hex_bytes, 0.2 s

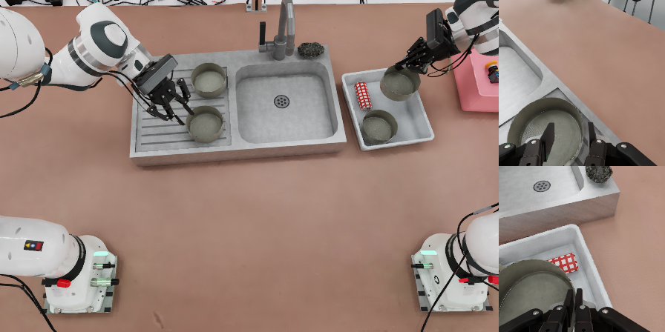R 483 906 701, -59 80 10, 17 0 98, 7. L -193 861 489, 57 70 -44, -61 0 -79, 41. Camera 1037, -1 93 36, 100 1 0

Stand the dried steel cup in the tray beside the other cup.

7FF8088008037F87FFFED7C581D7E98008008008AA
